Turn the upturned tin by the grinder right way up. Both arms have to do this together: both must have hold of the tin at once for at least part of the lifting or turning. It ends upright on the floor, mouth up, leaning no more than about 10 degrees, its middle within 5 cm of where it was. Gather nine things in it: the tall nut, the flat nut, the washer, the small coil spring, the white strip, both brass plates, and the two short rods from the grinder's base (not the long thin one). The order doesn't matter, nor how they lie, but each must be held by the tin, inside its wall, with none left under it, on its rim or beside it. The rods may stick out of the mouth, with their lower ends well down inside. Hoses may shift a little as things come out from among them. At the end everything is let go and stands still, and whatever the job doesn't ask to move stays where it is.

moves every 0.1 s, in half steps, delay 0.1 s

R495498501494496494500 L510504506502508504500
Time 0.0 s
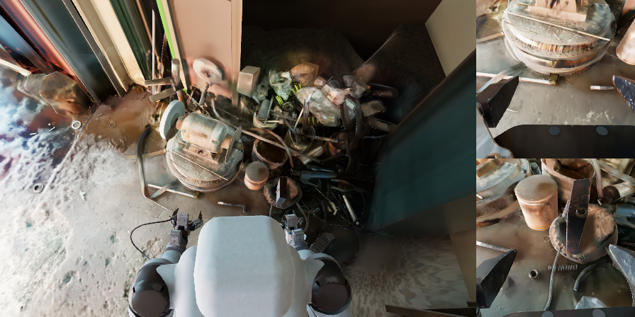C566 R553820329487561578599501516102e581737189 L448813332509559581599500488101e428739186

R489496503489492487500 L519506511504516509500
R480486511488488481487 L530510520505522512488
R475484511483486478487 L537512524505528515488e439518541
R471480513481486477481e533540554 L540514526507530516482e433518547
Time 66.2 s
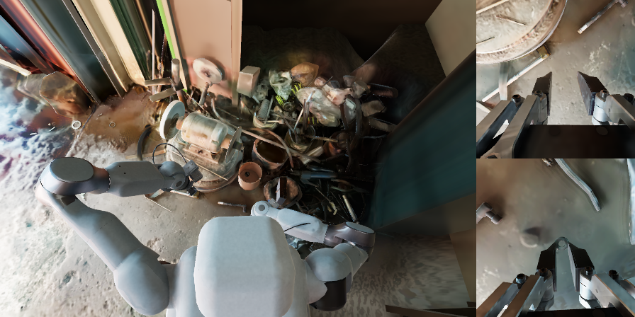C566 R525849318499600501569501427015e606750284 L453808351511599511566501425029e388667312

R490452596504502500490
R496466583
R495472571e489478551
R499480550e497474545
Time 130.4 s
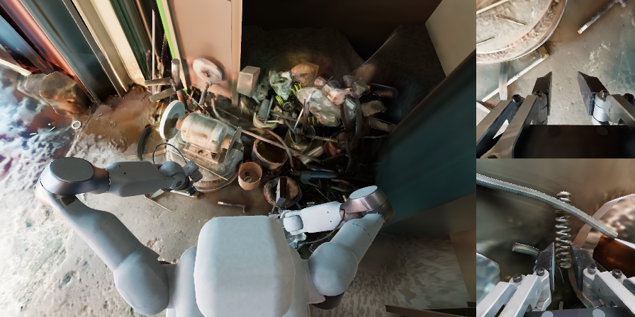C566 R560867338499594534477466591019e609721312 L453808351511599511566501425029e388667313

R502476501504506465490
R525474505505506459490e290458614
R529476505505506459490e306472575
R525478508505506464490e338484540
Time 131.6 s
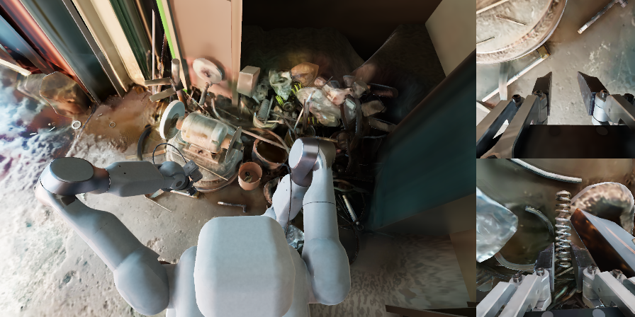C566 R556836334524592531465479591019e559685342 L453808351511599511566501425029e388667313

R449418556492484507490
R443430571492484507490
R449452579496486507490e510432483
R457468577499488506490e528464488
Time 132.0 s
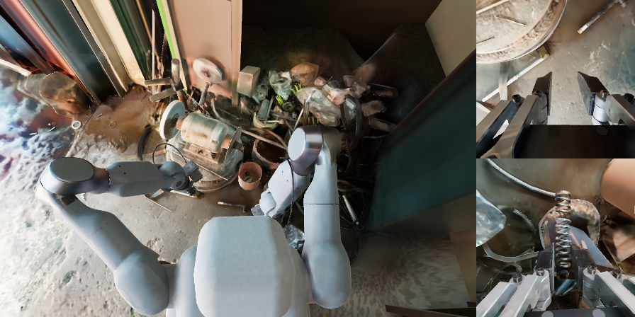C566 R546821344516595526455484588019e555664339 L453808351511599511566501425029e388667313

R462478568496492507490
R459486571496492507490
R462492577497490505490e519502499
R461496575497490505490e533514503
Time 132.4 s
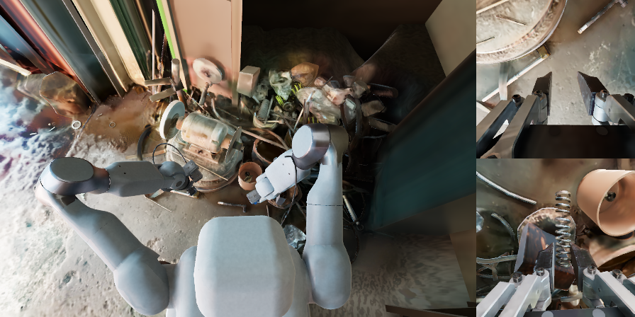C566 R538818356510597522448486584019e557659338 L453808351511599511566501425029e388667313

R475498548
R474504545500496504490
R472512553495492504490e524530507
R466512570495490504490e532542509
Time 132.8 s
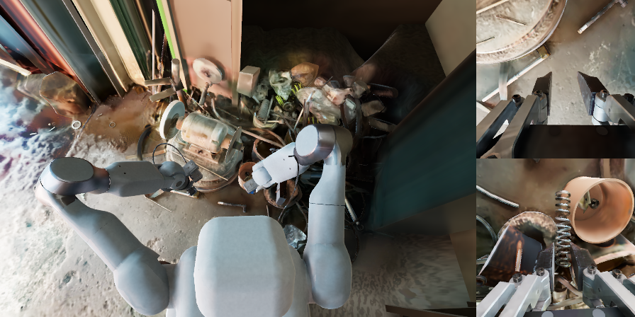C566 R532819367506598520444487582019e560661338 L453808351511599511566501425029e388667313

R476506549497498505490
R476512546499496506490
R474524552494492506490e516550509
R472528565495490504490e517564510
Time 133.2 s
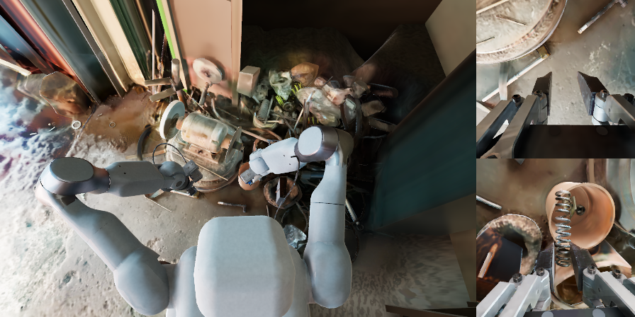C566 R527822376502599516439488579019e563669340 L453808351511599511566501425029e388667313

R474540561497494505490
R477552551497494505490
R483552541497494505490e504574505
R492556530e516580500
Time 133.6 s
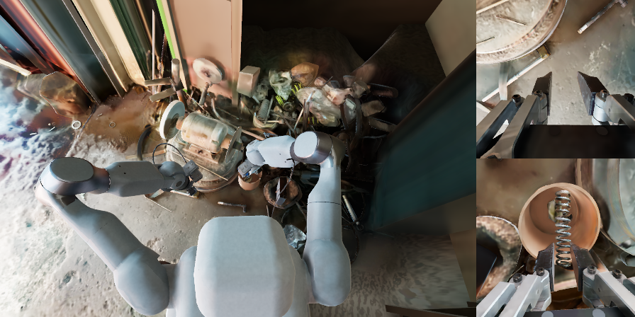C566 R522831386498599513434489574019e563682342 L453808351511599511566501425029e388667313

R493564519
R492570509499500502490
R495566509e501576491
R502560508e510574487
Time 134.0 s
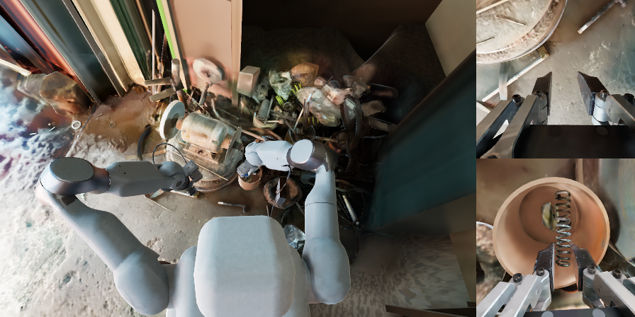C566 R520844389497599512433489573019e563696341 L453808351511599511566501425029e388667313

R503552502
R500538504
R497522505
R497518505e511532490
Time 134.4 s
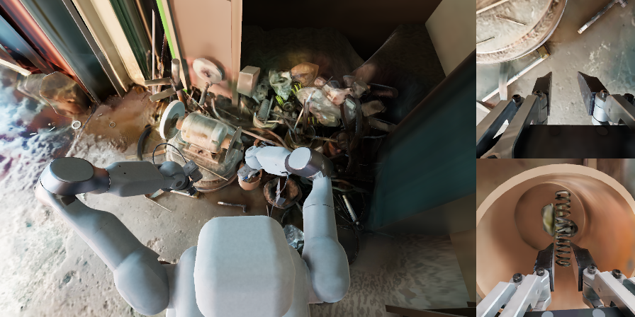C566 R521854389497599512434489574019e563707339 L453808351511599511566501425029e388667313

R500518504e514536487
R500520500
R501516503
R500514504
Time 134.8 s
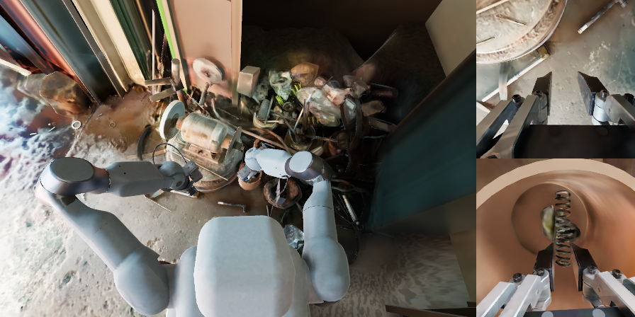C566 R521858390497599512434489574019e564713338 L453808351511599511566501425029e388667313

R496512502
R498512503e509526489
R498510503e513526489
R500506500499504502514
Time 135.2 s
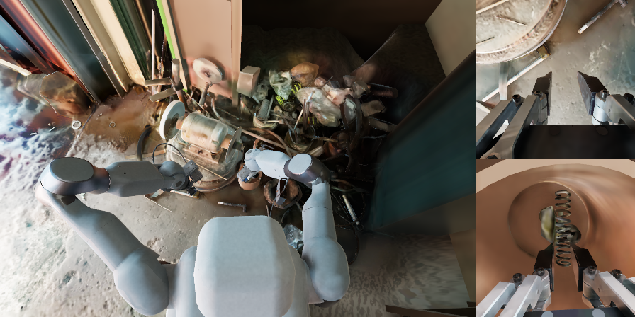C566 R520861390497599512433489573019e564716337 L453808351511599511566501425029e388667313

R501500503499502502509
R501498505500500500507
hold
hold
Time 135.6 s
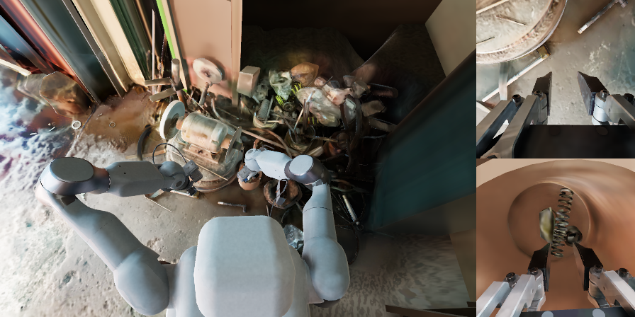C566 R520861390497599512433489574027e565718336 L453808351511599511566501425029e388667313

hold
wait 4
R499472497 L499508509502492501500
R499444495 L499516518503482499500
R498426496 L501520522503478499500e522502522
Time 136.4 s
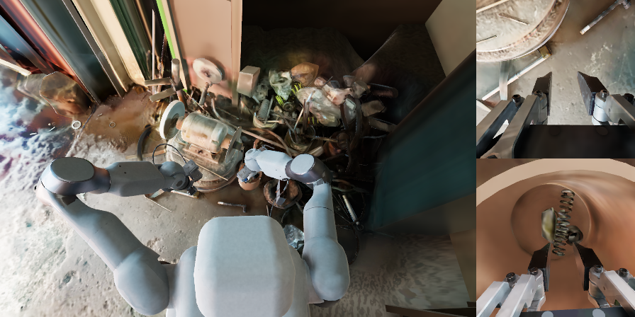C566 R521858389497599512433489574027e566715336 L452809352511599512569502428029e388668313

R496424495e549454503 L500520523503478499500e527498525
R494426490e549460499 L497520521503480499500
R496426486 L494524522503476499500
R501424482 L499524522503474499500
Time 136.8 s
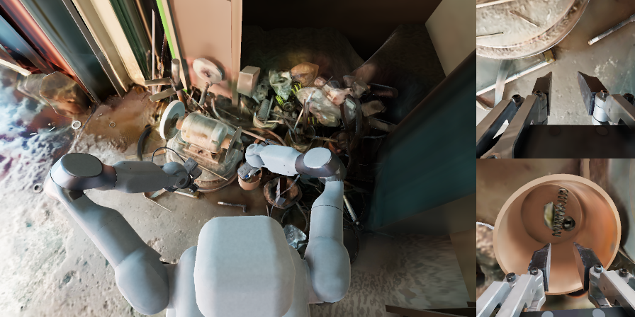C566 R521844388498599512434489574027e575706337 L452813357509598516580502440029e391669317

R508426479 L500522523503476499500
R502454485 L501514514503486499500
R507460476 L500514516503486499484
R521452464e551470484 L501518522503478499484e511518513
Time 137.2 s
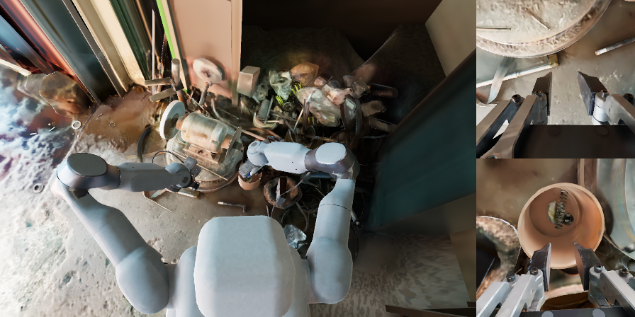C566 R522832384497599512433489574027e582697337 L452817360507598519588503453027e392674319

R528442461e561464478 L500522523503476499489
R511462474 L501514514502486501500
R512468468 L498514515502486501500
R527464458 L501516522503480499500
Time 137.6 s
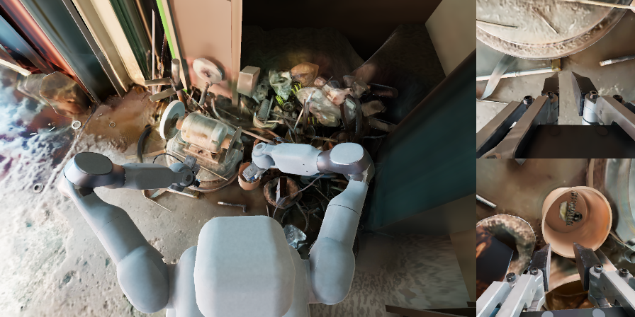C566 R527823377497599512433489574027e592690333 L452820364504598521594503467015e394678321

R536458449 L500522523503476499500
R522470462 L501516514503484499500
R522474462 L501514514503484499500e499526502
R532470454 L500518521503478499500
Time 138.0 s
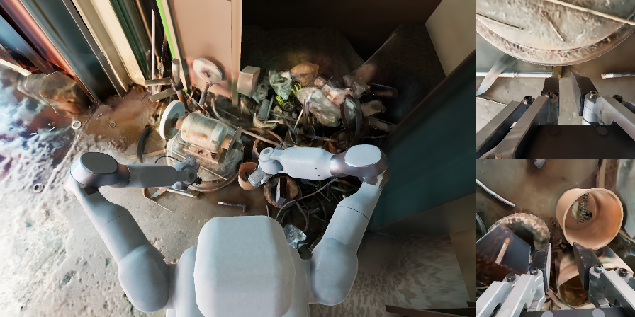C566 R532817369497599512433489574027e599686329 L452823368501597523598504479015e396682322

R538466446 L500520523504476498500
R523474460 L500514516503486499500
R524476459 L500516516501484498500
R533472452 L500520523503476499500
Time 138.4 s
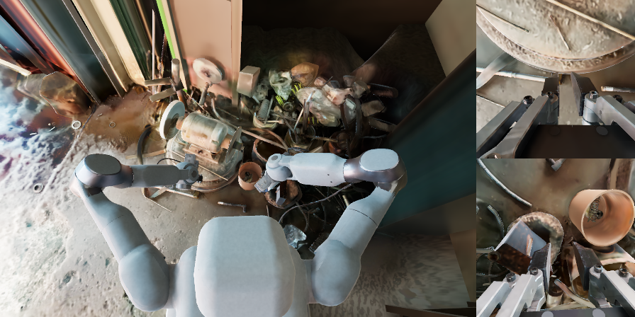C566 R538812361497599512433489574027e607681323 L451827371499597525600503492015e397686323

R539472444 L500522528503474499500
R520482465e534494469 L503512515503486499500
R517484471e530498469 L500514521503484499500
R518482469 L500520523503476499500
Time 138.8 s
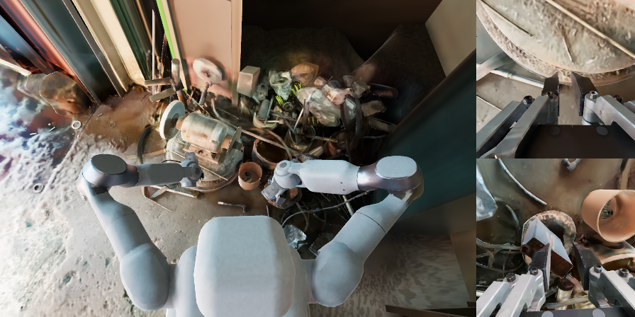C566 R545807352497599512433489574027e615678316 L451830376495596526600502509015e399692325

R523484465 L501520526503476499500e505544499
R511490481 L500518523503478499500e500546496
R503496495 L500516521503478499500
L501514519503482499500
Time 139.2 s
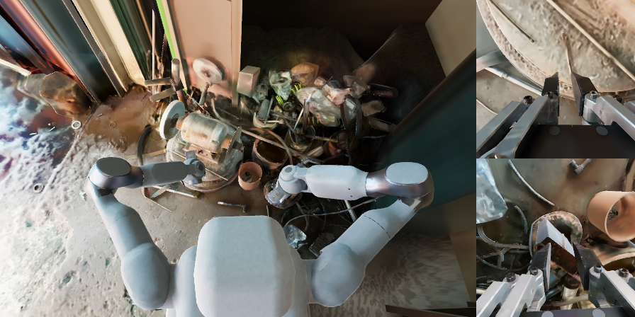C566 R547805347497599512433489574027e619678312 L451834380491596527597502526015e400699325

L504510516503486499500
L499506509500490500500e494528490
L499506509500492500500e491532488
L500510512501488498500
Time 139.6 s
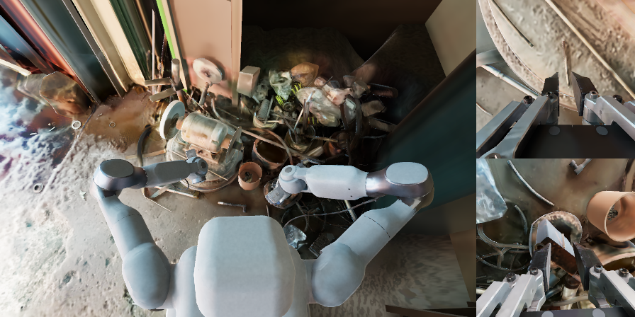C566 R547805347497599512433489574027e619678312 L451835383489596527595502532015e402703325

L500510512503488499500
L503508511503490499500
L501504505e499520495
Le495514493
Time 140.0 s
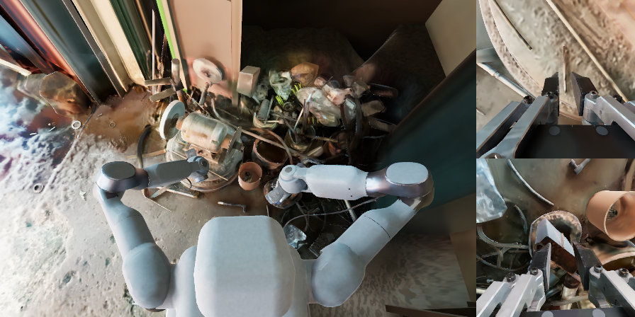C566 R547805348497599512433489574027e619678312 L451837385488595527592501538015e402706324

hold
hold
hold
L495510504
L491516508
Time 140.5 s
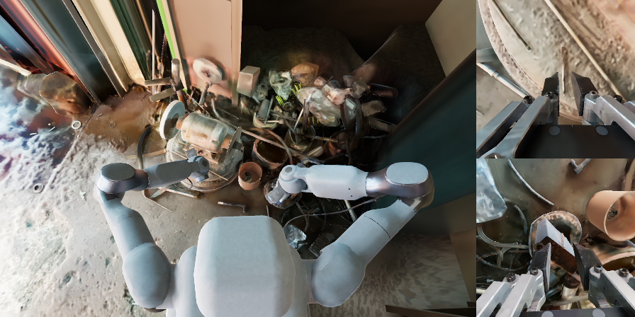C566 R547805348497599512433489574027e619678312 L451837385488595527592501539015e402708324

L492516509500502500500
L496510507
L498512503e498522492
L502514501e499526490
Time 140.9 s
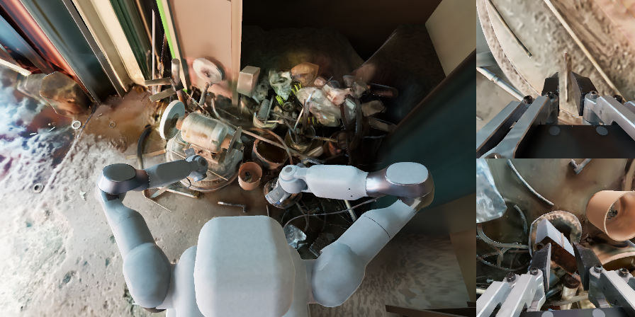C566 R547805348497599512433489574027e619678312 L450839387488595528592500538015e402709324

L501510498
L498508499
L500510500
L501510498
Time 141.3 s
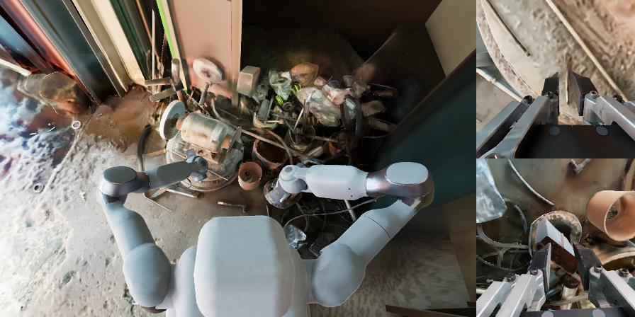C566 R547805348497599512433489574027e619678312 L450842387488595527592500538014e402712322

L501506498
L500506496
L500506496
L500506496
L500506496
L500506496
L500506496
L500506496
L500506496
L500506496
L500506496
L500506496
L499506497497500501495
L499506497497500501495
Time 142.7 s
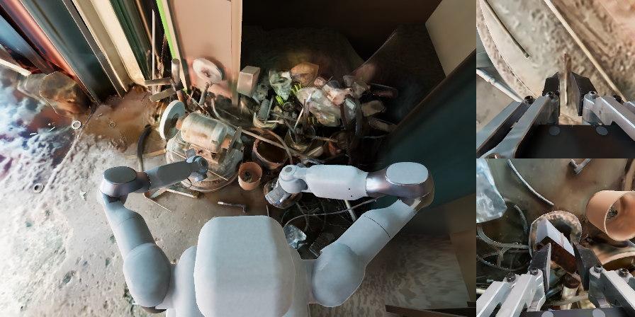C566 R547805348497599512433489574027e619678312 L450842387488595527592500538013e402713323

L498506496
L496506495
L496506495500500500491
L496506495500500500491
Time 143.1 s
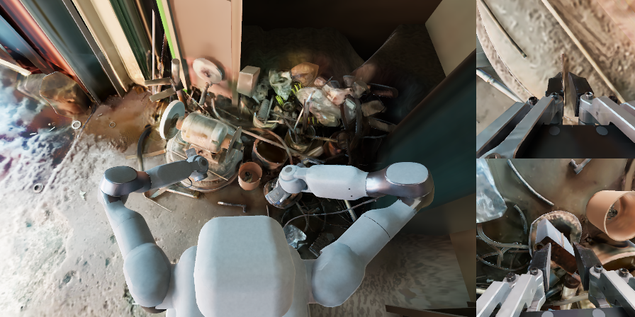C566 R547805348497599512433489574027e619678312 L451842387489596527592500538006e403713323

L494506494
L494506494
L494504494
L494504494
L494504494
L494504494
L494504494
L494504494
L496504495
L496504495
L496504495
L496504495
L496504495
L496494495
L496482495
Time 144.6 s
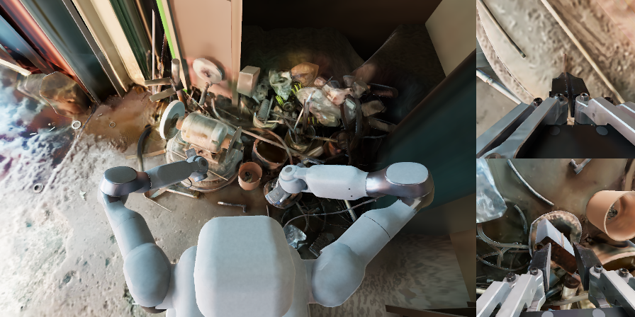C566 R547805348497599512433489574027e619678312 L451842387489595527592500538002e402712323

L500468493500504500498
L511454497501506498498
L522442483503516499498
L532434470503524499498e463474481
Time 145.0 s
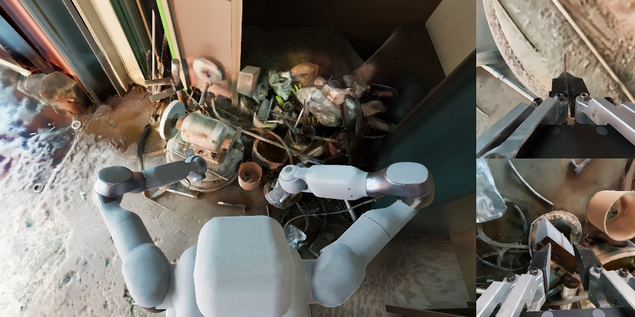C566 R547805348497599512433489574027e619678312 L449835383488595527594502534002e398708321

L552434458501532498498e469476482
L574434460502538497498
L582444474504536498498
L578456485504532498498
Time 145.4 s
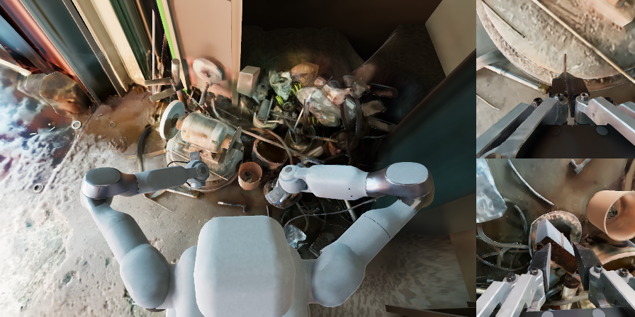C566 R547805348497599512433489574027e619678312 L458825376493595529599502514002e394704319

L571464493503528499498
L574468499503526499498e520502514
L579472507503528499498e525508517
L584474507502526497498
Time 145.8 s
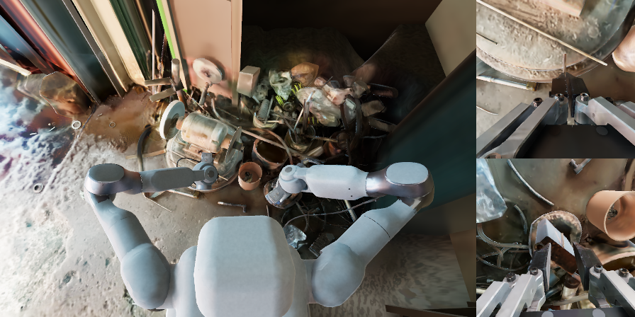C566 R547805348497599512433489574027e619678312 L471820373498595531600503494002e398703322

L581480512502526497498
L578484520504528498498
L579484523503526499498
L577494522503526499498
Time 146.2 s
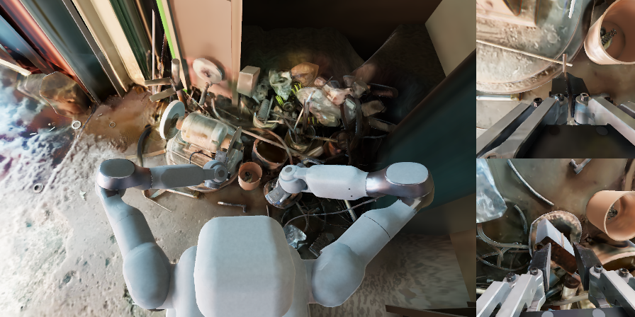C566 R547805348497599512433489574027e619678312 L487818374505595530597503475002e405703327

L577500526503526499498e546518520
L573504526503526499498e547520518
L550500518502514497498
L545508519503514499498
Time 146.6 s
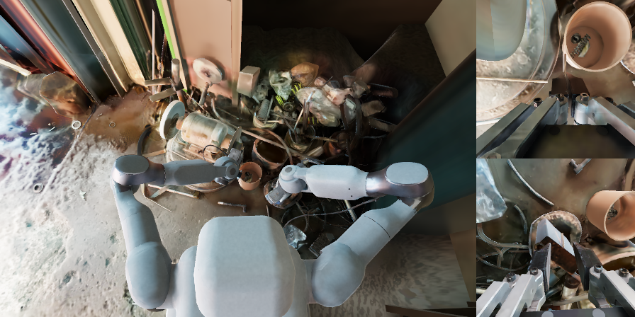C566 R547805348497599512433489574027e619678312 L500819377510595530591503459002e414706331

L556522523503522499498
L569530524501526498498
L536518518500514500498
L526526520502512501498
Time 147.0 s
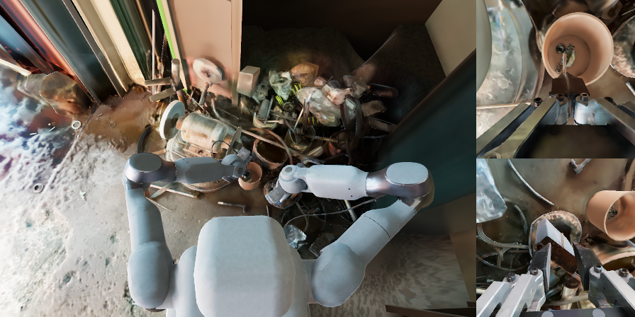C566 R547805348497599512433489574027e619678312 L510824380515595528584503446002e423708334

L536542521503520499498e550508510
L545554519502522501498e563514511
L523530520502512501498
L514534520500508500498
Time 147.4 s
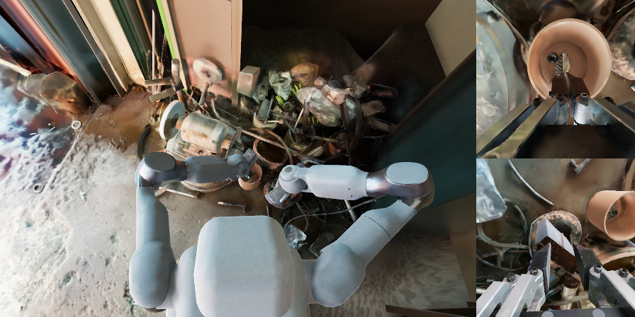C566 R547805348497599512433489574027e619678312 L517833383518595527577504436002e432711335

L517550522502510501498
L522566518502510501498
L515542514501506498498
L509540517
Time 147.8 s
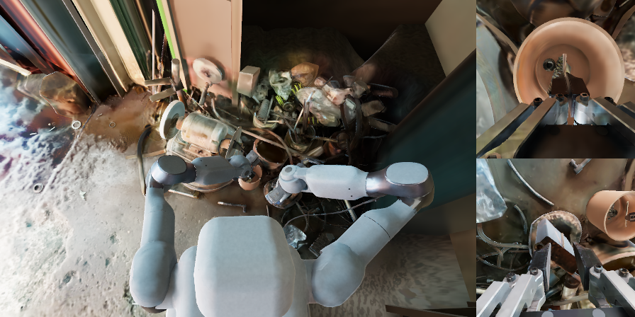C566 R547805348497599512433489574027e619678312 L520844385519595526572504431002e439716335

L514544520
L516546512500502500498
L510536515
L507520516e512528488
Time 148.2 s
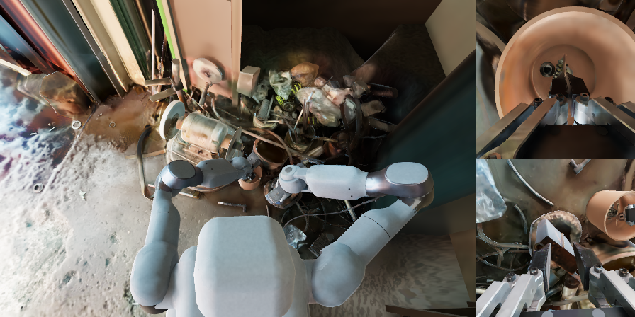C566 R547805348497599512433489574027e619678312 L521853387519595525571504430002e445722333

L507516511e507526488
L512514507
L512512507
L512508507
